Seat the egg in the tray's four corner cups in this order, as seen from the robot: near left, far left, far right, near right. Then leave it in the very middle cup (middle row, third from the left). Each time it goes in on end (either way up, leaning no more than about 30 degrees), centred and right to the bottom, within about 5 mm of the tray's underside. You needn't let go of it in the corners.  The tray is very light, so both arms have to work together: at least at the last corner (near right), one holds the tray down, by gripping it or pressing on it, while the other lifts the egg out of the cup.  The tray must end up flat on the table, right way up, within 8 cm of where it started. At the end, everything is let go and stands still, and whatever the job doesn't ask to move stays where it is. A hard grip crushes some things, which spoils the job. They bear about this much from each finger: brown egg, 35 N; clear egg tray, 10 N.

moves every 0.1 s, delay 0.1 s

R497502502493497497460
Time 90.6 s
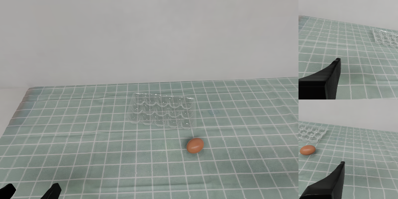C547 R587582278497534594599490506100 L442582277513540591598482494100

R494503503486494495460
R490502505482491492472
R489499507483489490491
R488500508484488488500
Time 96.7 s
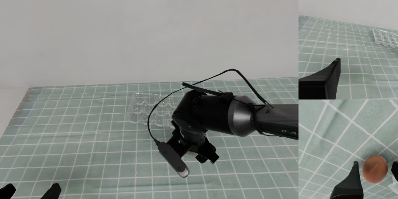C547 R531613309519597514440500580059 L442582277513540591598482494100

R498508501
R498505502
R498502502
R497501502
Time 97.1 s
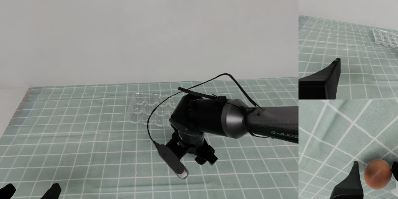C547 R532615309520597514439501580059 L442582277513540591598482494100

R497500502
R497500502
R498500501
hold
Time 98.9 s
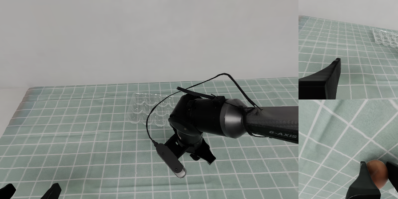C547 R531615310519597515440500580037 L442582277513540591598482494100

R501500499500500500494
R501501499500501500505
hold
hold
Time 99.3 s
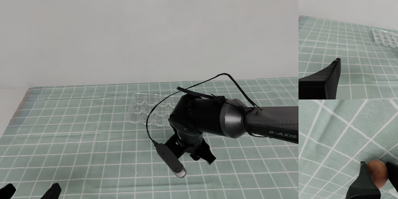C547 R531615310519597515441500580037 L442582277513540591598482494100

R500494500503504505500
R498486501506509511500
R496481502508512516500
R493477506510514519500
R491477508510514520500
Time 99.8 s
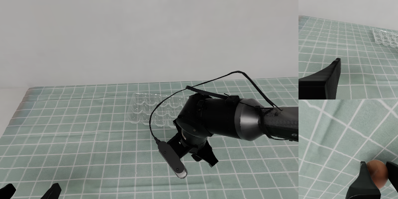C547 R530611309510598520449488585037 L442582277513540591598482494100

R490478509510514520500
R488479510509514521500
R487479512509514521500
R485479513508514522500
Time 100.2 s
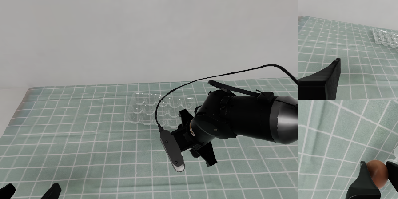C547 R527605311494595529466471589037 L442582277513540591598482494100

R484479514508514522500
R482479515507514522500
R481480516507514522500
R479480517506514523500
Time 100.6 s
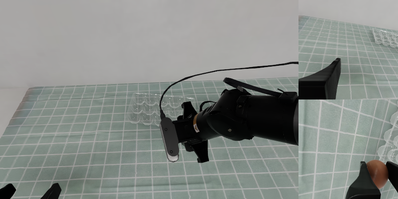C547 R522600315478590538486459590033 L442582277513540591598482494100

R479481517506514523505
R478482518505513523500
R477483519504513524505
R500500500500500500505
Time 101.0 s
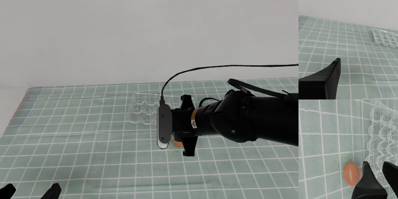C547 R514595320464581547509453588028 L442582277513540591598482494100

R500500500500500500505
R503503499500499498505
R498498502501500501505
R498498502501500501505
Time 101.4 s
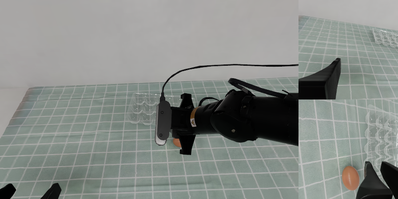C547 R515596320465581546509454588021 L442582277513540591598482494100

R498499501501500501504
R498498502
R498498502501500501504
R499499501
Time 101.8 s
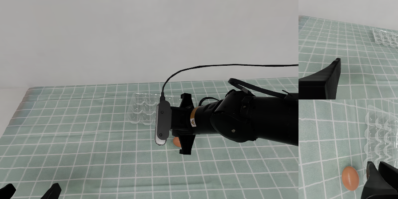C547 R515596320465581546509454588014 L442582277513540591598482494100

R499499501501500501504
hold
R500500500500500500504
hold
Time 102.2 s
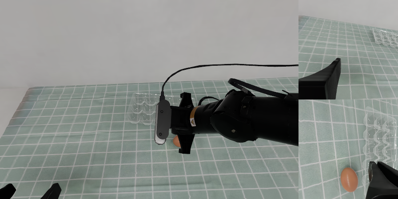C547 R514595320464580547510453588006 L442582277513540591598482494100

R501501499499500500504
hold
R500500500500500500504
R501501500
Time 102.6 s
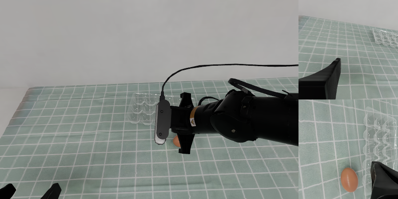C547 R514595320464580547510453588000 L442582277513540591598482494100

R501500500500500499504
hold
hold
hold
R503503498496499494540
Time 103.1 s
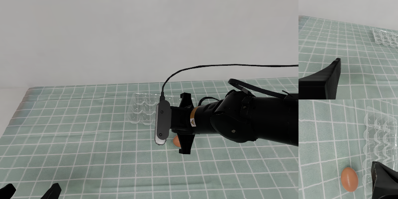C547 R514595320464581547509453588000 L442582277513540591598482494100

R505505497493499488540
R507506496491498483540
R508506496491497481527
R508506495491497481514
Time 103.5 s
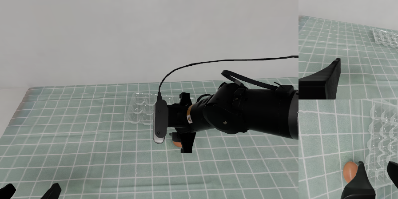C547 R517597319476589539503460592053 L442582277513540591598482494100

R509507495491497480505
R508508495491497481500
R507508496491497483500
R506507497493498486500
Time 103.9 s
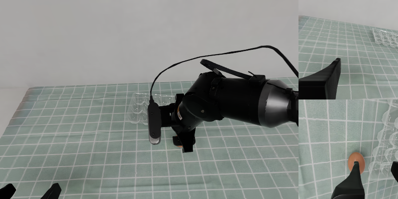C547 R519600318494595529494471595058 L442582277513540591598482494100

R504506497494498488500
R503506497495499489500
R503507498495499489500
R503507498496499490500
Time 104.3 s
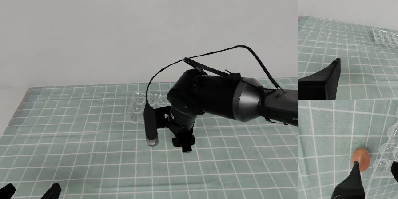C547 R520603317507597523490478597058 L442582277513540591598482494100

R502504499498499493500
R501501499499499496500
hold
R499498500
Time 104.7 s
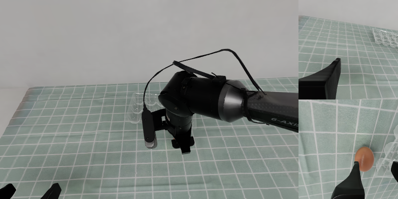C547 R521604317511597521488480597058 L442582277513540591598482494100

R499498501
R499499501
hold
hold
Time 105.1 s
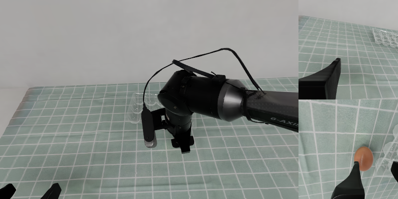C547 R521603317511597521488480597058 L442582277513540591598482494100

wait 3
R500509500499500499500
R500516500498500497500
R499520500497500497500
R499514500498500498500
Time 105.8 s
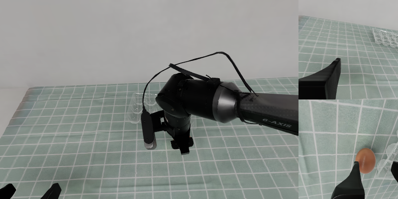C547 R521607317514597519487482598058 L442582277513540591598482494100

R499511500498500498500
R499509500
R499510500499500499500
R499510500499500498500
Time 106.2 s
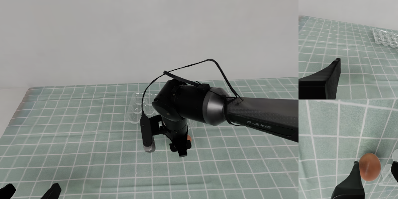C547 R521611317516597517487485598058 L442582277513540591598482494100

R499509500
R499509500499501499500
R500508500499501499500
R499506500
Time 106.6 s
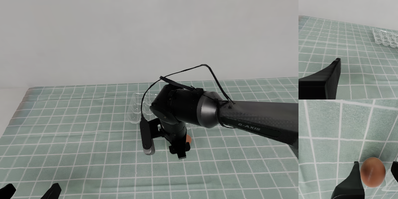C547 R521614317517597516486486598058 L442582277513540591598482494100

R500503500
hold
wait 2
R500500500500501500494
R499500500500501500494
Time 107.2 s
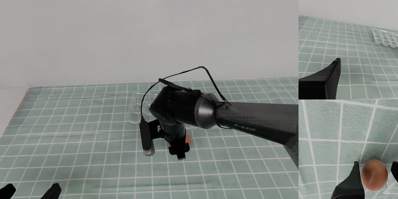C547 R521615317518597516485487598056 L442582277513540591598482494100

R500500500500501500489
R500500500500500500489
R500500500500500500489
R500500500500500500489
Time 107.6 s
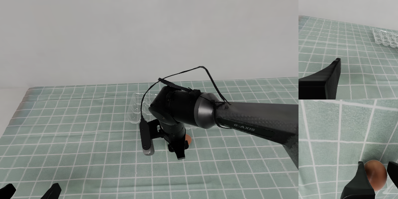C547 R520615317518597516486486598041 L442582277513540591598482494100

R500500500500500500489
R500500500500500500489
R500500500500500500494
R500500500500500500494
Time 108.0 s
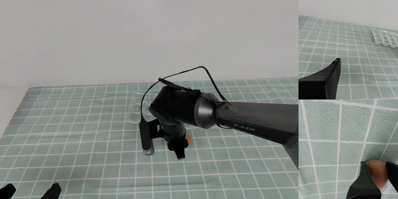C547 R520615317518597516486486598037 L442582277513540591598482494100

R500500500500500500494
R500500500500500500505
hold
hold
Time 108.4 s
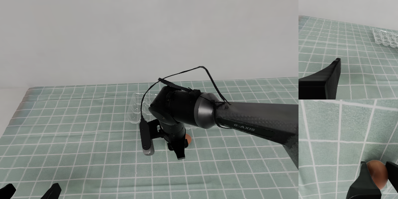C547 R520615317518597516486486598037 L442582277513540591598482494100

R499491500503503507500
R498482501506506513500
R495476503509508519500
R491472507511509523500
R490473509511510523500
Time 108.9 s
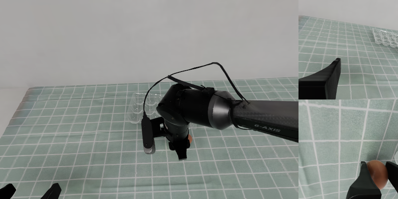C547 R519609316505597522494478597037 L442582277513540591598482494100

R489474510510511523500
R486475511510511524500
R485476513510510524500
R483476514510510525500
